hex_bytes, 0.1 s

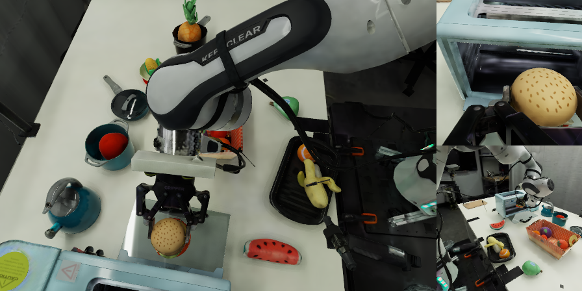R -87 575 94, -11 54 -83, -99 -5 10, 68. Camera 748, 1 89 46, 100 -2 0

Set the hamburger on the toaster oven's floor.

8007FF8DA800800800ADE
